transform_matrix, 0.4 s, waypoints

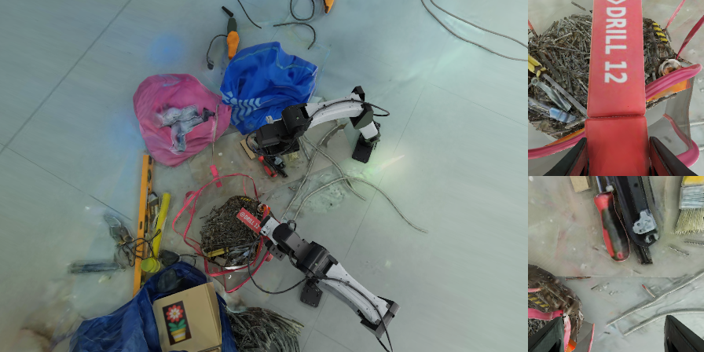R 311 -34 200, 12 10 -99, -73 -67 -16, 65. L 224 253 205, 60 -12 -79, -25 -97 -4, 39. Camera 195 372 1281, 11 -27 -96, -92 -39 0
right matrix: 0.675 -0.728 0.120 0.311 -0.737 -0.668 0.100 -0.034 0.007 -0.156 -0.988 0.200; gripper: 0.065
left matrix: 0.756 -0.255 0.603 0.224 -0.226 -0.966 -0.125 0.253 0.614 -0.041 -0.788 0.205; gripper: 0.039

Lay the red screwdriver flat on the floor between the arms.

right matrix: 0.862 -0.506 0.013 0.358 -0.504 -0.860 -0.079 -0.037 0.051 0.061 -0.997 0.089; gripper: 0.048
left matrix: 0.754 0.209 0.623 0.253 0.168 -0.978 0.125 0.398 0.635 0.011 -0.773 0.226; gripper: 0.000
